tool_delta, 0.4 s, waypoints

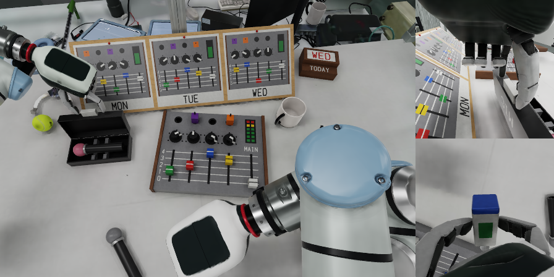R -7 569 -11, 0 100 0, -93 0 -38, 31, tips 27 105 205, 30 150 206, 11 102 144, -14 105 142, -31 108 141. L -409 634 440, 2 97 -24, 100 1 10, 75, tips -35 80 217, -38 169 216, -14 98 148, 10 103 143, 26 109 141. Camera 779, 0 89 46, 100 0 0

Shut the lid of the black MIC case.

R500500500500500500469t500500500i500499500 L500499501499500500490t500500500i501495500l500500500
